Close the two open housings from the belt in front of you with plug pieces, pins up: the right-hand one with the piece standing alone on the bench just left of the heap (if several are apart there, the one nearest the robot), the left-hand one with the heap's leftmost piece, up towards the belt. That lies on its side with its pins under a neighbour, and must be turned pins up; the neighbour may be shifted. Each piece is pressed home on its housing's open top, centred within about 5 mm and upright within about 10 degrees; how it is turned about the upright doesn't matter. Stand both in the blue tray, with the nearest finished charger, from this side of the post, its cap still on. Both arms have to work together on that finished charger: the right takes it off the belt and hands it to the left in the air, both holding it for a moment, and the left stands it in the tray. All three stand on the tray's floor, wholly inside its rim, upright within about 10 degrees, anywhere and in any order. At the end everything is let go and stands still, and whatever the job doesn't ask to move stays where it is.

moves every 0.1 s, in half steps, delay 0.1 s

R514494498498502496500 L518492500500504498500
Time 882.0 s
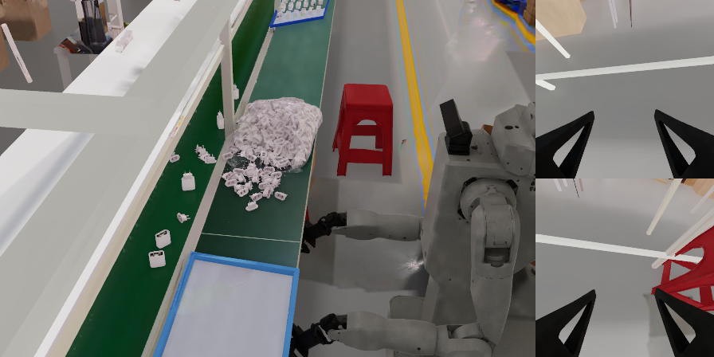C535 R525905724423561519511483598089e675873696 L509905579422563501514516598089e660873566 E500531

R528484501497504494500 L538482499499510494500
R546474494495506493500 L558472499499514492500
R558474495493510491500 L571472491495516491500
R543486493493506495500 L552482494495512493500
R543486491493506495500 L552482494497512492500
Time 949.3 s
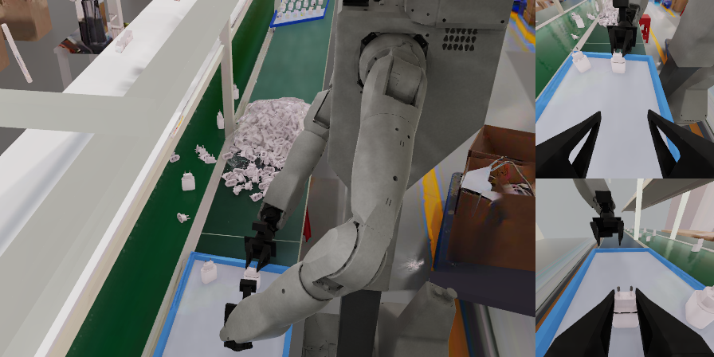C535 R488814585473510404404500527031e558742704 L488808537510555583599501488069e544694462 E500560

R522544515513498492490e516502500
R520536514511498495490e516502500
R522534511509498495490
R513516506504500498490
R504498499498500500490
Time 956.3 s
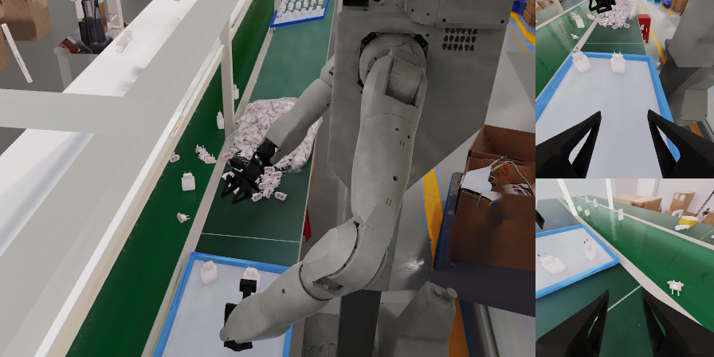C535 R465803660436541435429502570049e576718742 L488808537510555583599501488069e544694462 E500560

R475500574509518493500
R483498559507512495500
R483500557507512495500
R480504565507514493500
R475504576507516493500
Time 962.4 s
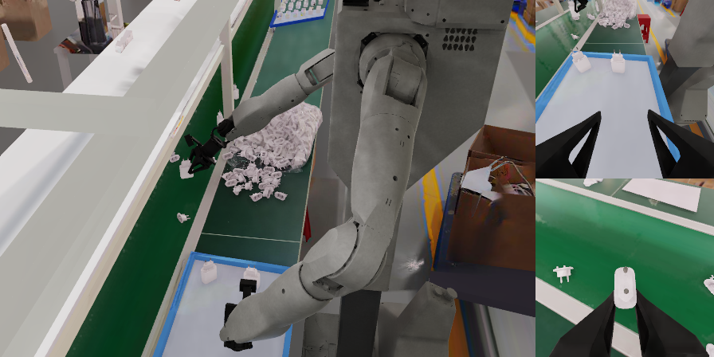C535 R426812718429567477469499595026e558721735 L488808537510555583599501487069e544694462 E500560

R540482430498482500490 L476482545502508500500
R531492446498486498490 L477482539
R526488452500486498490 L471480542502504502500
R526482448500484500490 L470478550500508500500
R529472442500482502490 L463474561502510500500
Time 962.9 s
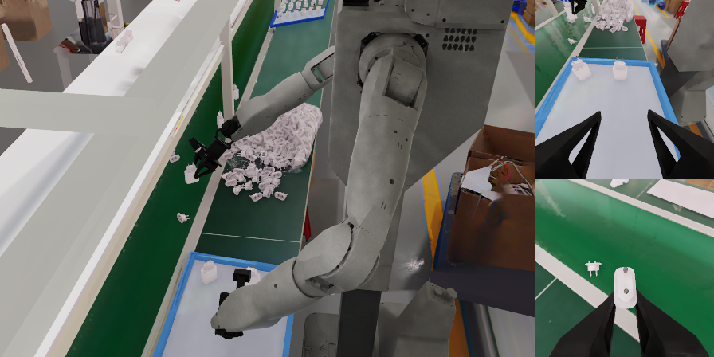C535 R433808703434568468455499589026e563719738 L485806546516555582598499481069e540697465 E500560

R520480455498488500490 L466476551504506501500
R522484453500488500490 L466476553504506501500
R529486444500486498490 L466478553502508500500
R534482433500482498490 L463476561502510500500
R520484453498488500490 L470480548502506502500e485522522
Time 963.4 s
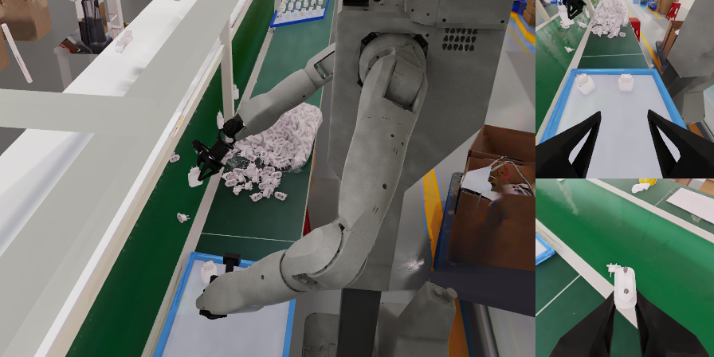C535 R438804691438568461446499584026e564717740 L478801557522554582597499475069e536700469 E500560

R520484453498488500490 L470478548502506502495e485522522
R525484444500486500490 L472480550502508500495
R528480434500484502490e510504497 L475484558500510498500
R522486449498488500490e509506495 L476484547502506500500
R524490451498488498490 L470478548502508502500
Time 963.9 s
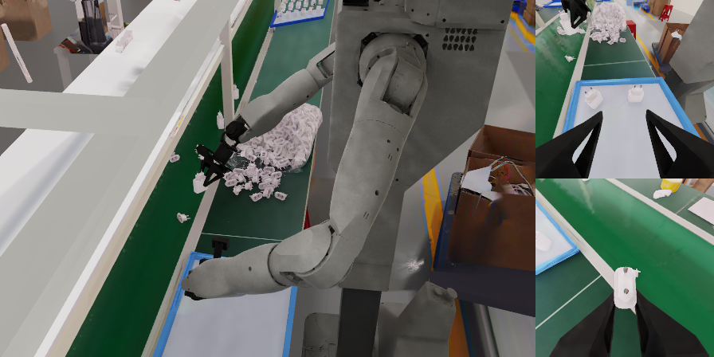C535 R444800677443567453435499576026e565717741 L471796571527552581595500468064e529706476 E500560

R528490436498486498490 L466476553502508500500
R529484428500484500490 L457474560502508500500
R523486443498488500490 L468478548502506502500
R521488443498490500490 L470478548502508502500
R522488439498488500490 L468478550502508500500
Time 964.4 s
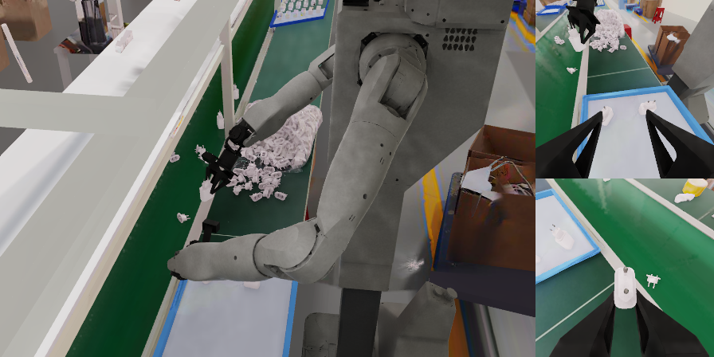C535 R450799664449568448428500570026e566719739 L464791582533551579592500461064e522710483 E500560

R525488428498486500490 L459476558500508500500
R519488441498490502490 L470478550502506502500
R519488441498490500490 L472476552502508502494
R522490439498488500490 L468478552502508500494
R525488426498486500490 L463480557502508500500e467520555
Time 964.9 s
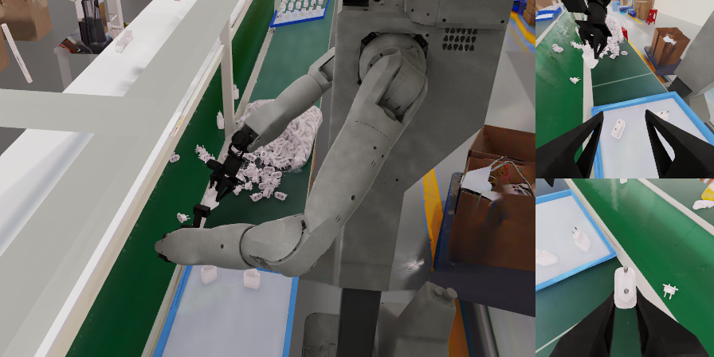C535 R455799652454569444423500564026e565720738 L458788592538551577590500456060e515712491 E500560

R515486444498490502490 L472480548502506502500e477516541
R518488439498490500490e499518480 L490492550
R521490441498488500490e499518480 L504506544500504500500
R523490441498490500490 L505510540
R523492443496490501490 L503508536
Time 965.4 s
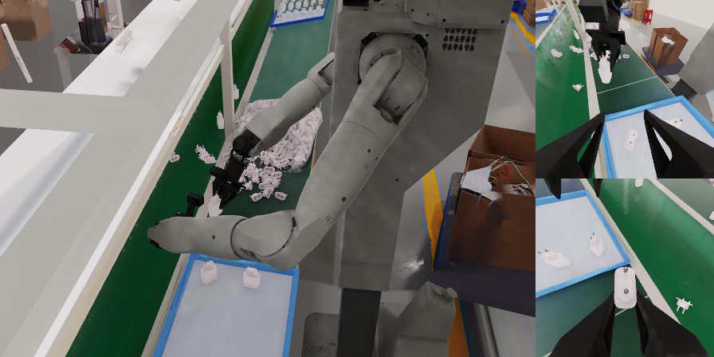C535 R459797639458568440417498556026e563723734 L454786602541550576588501452058e510716499 E500560

R517496462498494498490 L501502526
R511496472498496500490 L505504520
R511494474498494500490 L506510515
R511492472 L508510515
R509494475 L506508513
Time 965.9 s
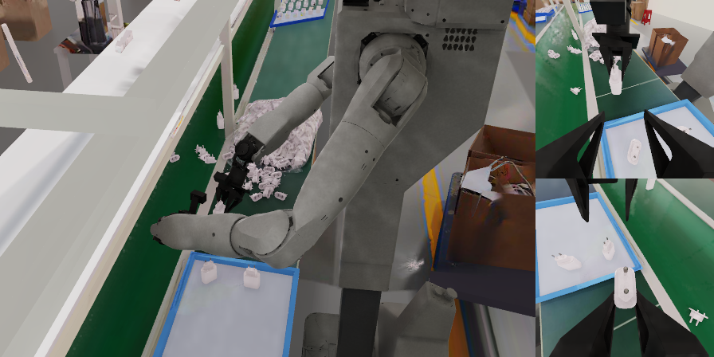C535 R463797631462568438415500552026e563726732 L455788608541550576587501452058e510718503 E500560

R507492477500496500490 L508506515
R507494479 L508508513
R506492481498496500490 L507508511
R503492479 L505506511
R502492486 L503504506
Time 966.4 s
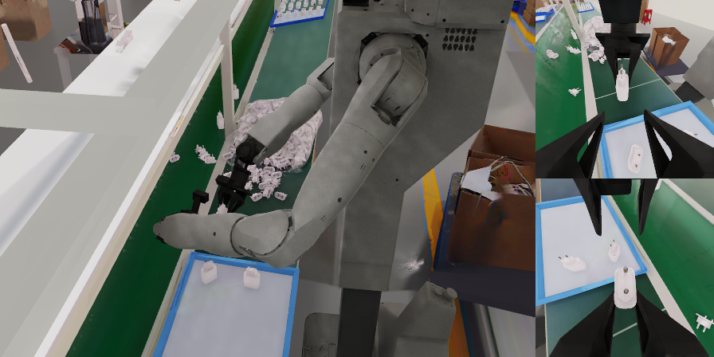C535 R465797628463568437414500550026e562726731 L456789611541550576587501451058e510719504 E500560

R501492490
R501494494
R499494494
R499494494
R499494496
R499494496
R500494498
R500496498
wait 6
L510514519500504500500
L518528534
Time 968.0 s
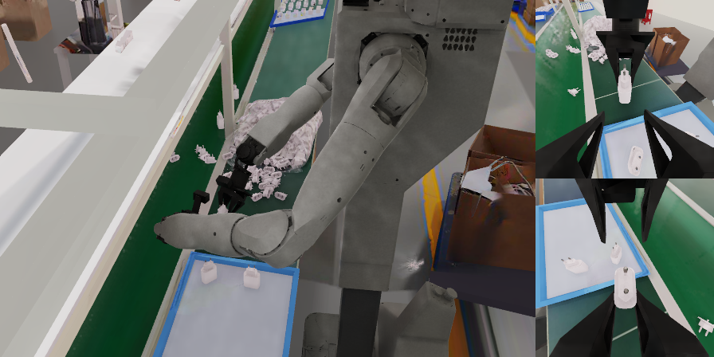C535 R465797626463568436413500550026e562727730 L457790611541551576587501452058e510720505 E500560

L521526538
L520518534
L513514527
L511512521502502500500
L510510517
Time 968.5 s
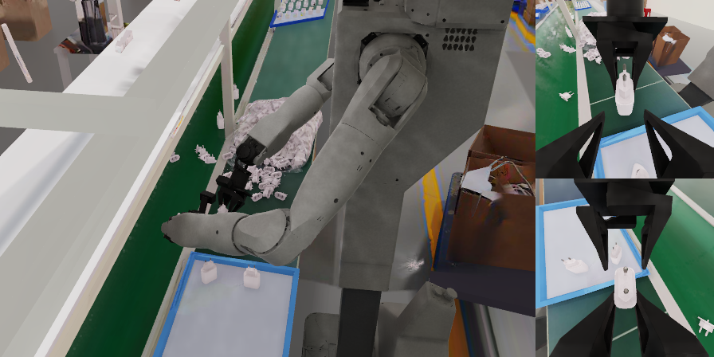C535 R465797626463568436413500550026e562727730 L461797619543550575587501450058e509723511 E500560

L510508513
L510506515
L506504513
L506504513
L508504513
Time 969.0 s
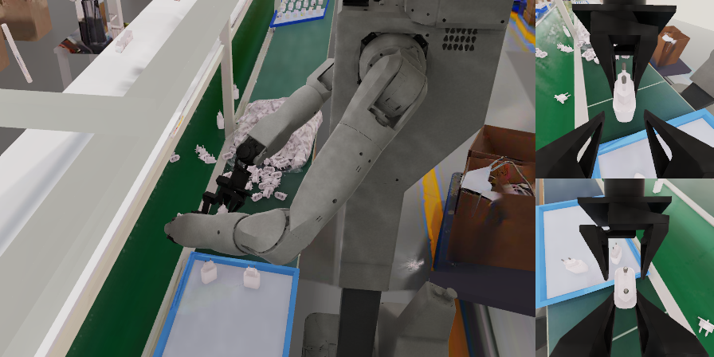C535 R465797626463568436413500550026e562727730 L463799622543550575586500450058e510725513 E500560

L507504509
L505502505500500500460
L500500502500500500460
L498496500500500500466
L500496500500502500485
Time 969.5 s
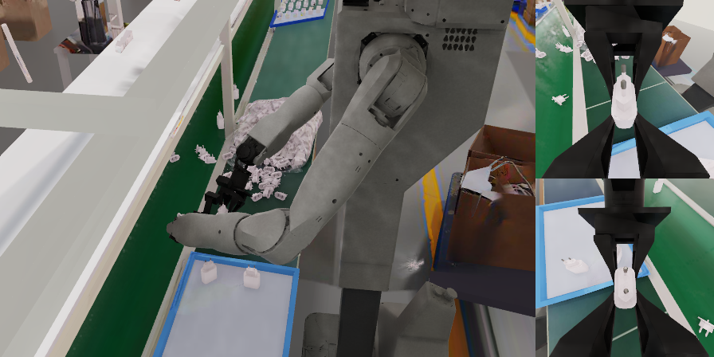C535 R465797626463568436413500550026e562727730 L464800623543550575586500450026e510725514 E500560

L498496500500500500485
L498496500500500500485
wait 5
R500498500500500500525
R500498500500500500525
R500498500500500500520
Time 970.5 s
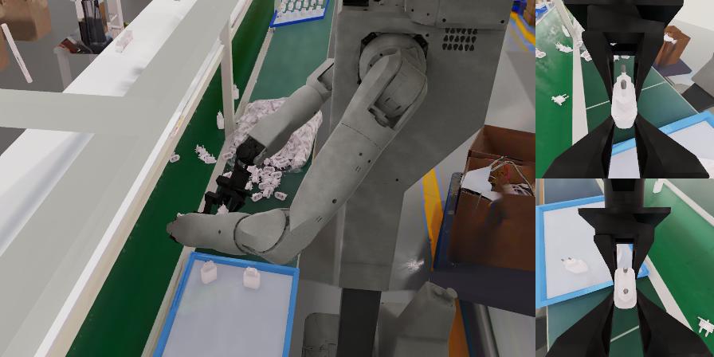C535 R465797626463568436413500550038e562727730 L464800623543550575586500450026e510725514 E500560

hold
hold
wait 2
R509482523
R518468544
R528460565 L503498475500496500490
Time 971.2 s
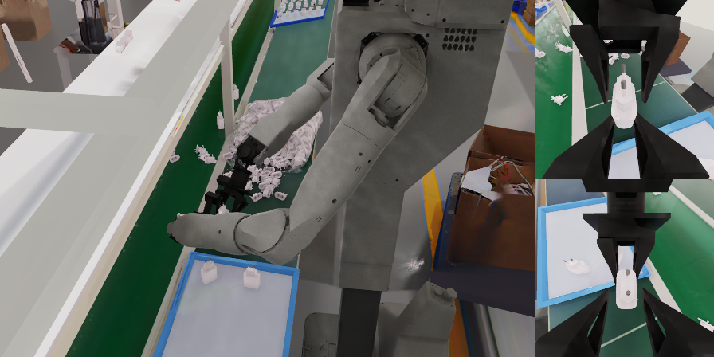C535 R467793626464566435412500548049e563725733 L464800623544550575586500450026e511725512 E500560

R526464579 L502496453500492500490
R529472571 L504498439500490500490
R527478553 L503502425498488500490
R521478540 L502500421498488500490
R518480534 L506494421500488500490
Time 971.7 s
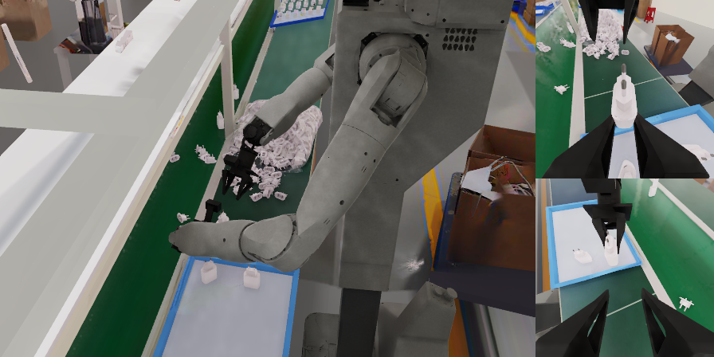C535 R470785641463567436413499549049e569716743 L465800611538551577590500456026e515723504 E500560

R515488522 L501494447502490500490
R510498515 L503496445500490500490
R507502505 L504494439500490500490
R506502503 L507490427502488500490
R504502503 L503498443500492500490e530488464
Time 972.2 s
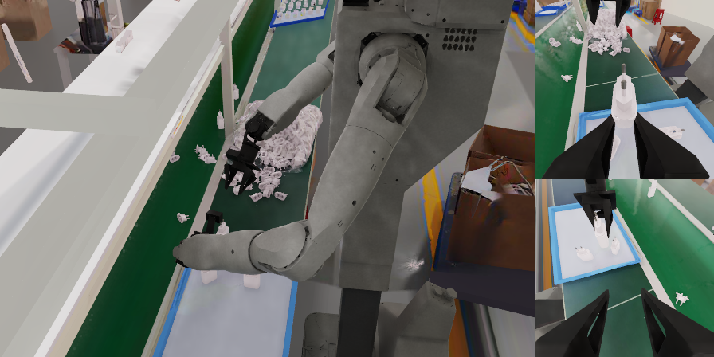C535 R472784644463568436413499549049e571713745 L466799597532550581593501463026e521719493 E500560

L500500439498490500490e532486466
L504496439500488500490
L511494428502488500490
L507500441500492500490
L500500439498490500490
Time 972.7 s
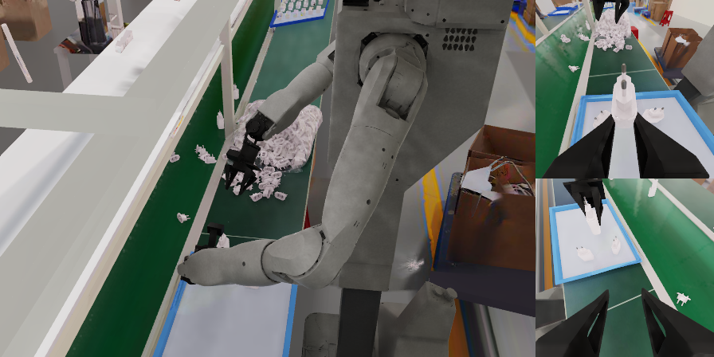C535 R472784644463568436413500549049e571713745 L467799583525550583596500470026e528715484 E500560

L502494437500488500490
L503488429502488500490
L503496443498492500490
L504506439498492500490
L504508437500488500490
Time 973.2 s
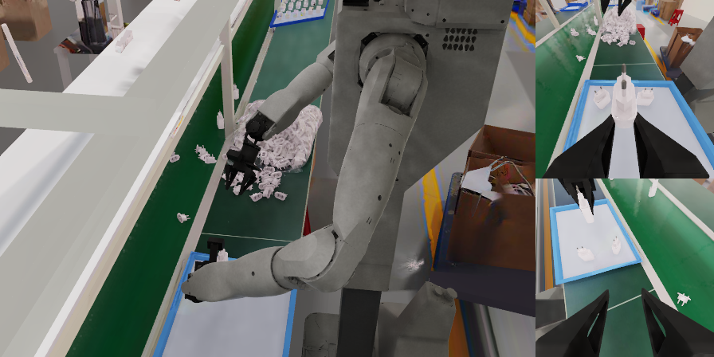C535 R472784643464567436413500549049e571713745 L467799568518551584598500479026e534709476 E500560

L504508435500488500490
L506532435498490500490
L501552443500492500490
L498542468500494500490e514522512
L501546494e507534523
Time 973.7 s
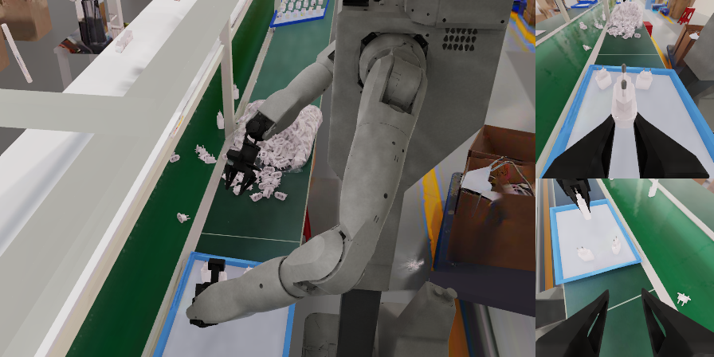C535 R472784643464567436413500549049e571713745 L467807553511551585599501487026e537709475 E500560

L505556505
L502572504
L502572504
L501564506
L501558506
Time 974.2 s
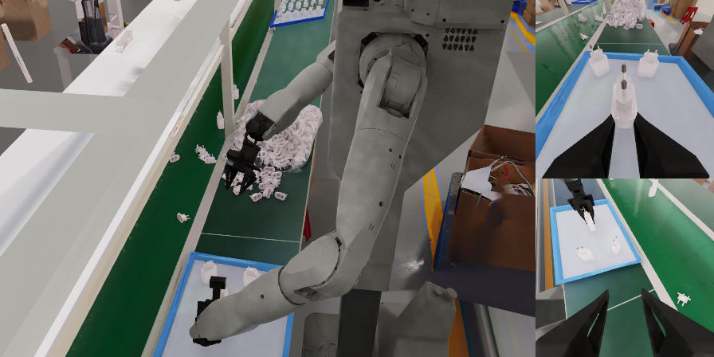C535 R472784643464567436413500549049e571713745 L468822554510550586599501487026e536718483 E500560

L499538504
L497524504
L495512505
L496510500
L496504499500498500527
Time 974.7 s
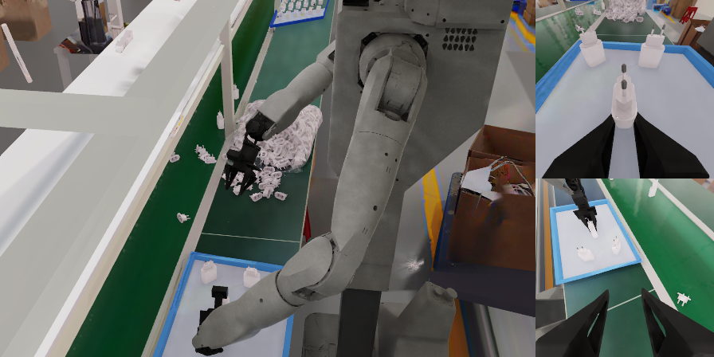C535 R472784643464567436413500549049e571713745 L468829555511550586599501487026e535724489 E500560

L498502498500498500527e507506505
L498500498500498500521e508504503
hold
L506502499
L506502499
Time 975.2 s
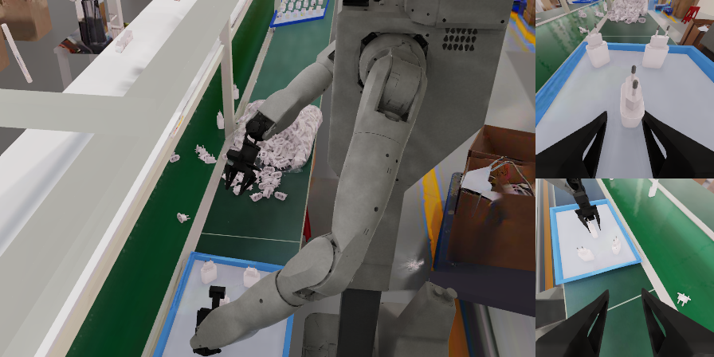C535 R472784643464567436413500549049e571713745 L466829555509549586599502488051e535724489 E500560

hold
L499486478
L497470458
L493454440
L487444431
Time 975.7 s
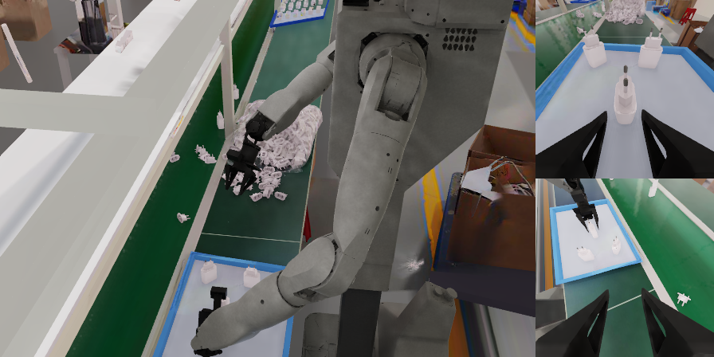C535 R472784643464567436413500549049e571713745 L468827552511549586599500487051e536723487 E500560

L487452441
L491452457
L494454468
L497454478
L495462478e514482480
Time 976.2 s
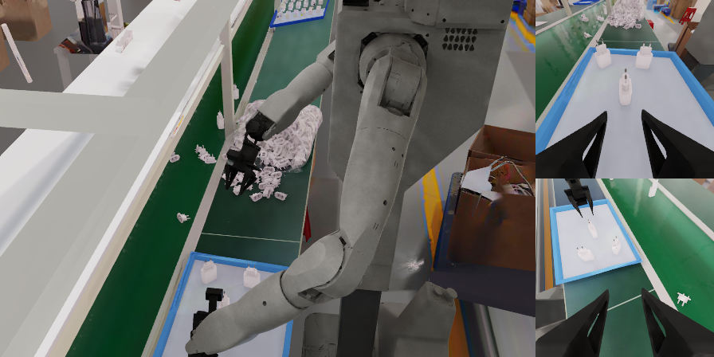C535 R472784643464567436413500549049e571713745 L466816541510550586599501487051e538714478 E500560

L496474482e513488488
L500482486
L505484491
L503482492
L499480490
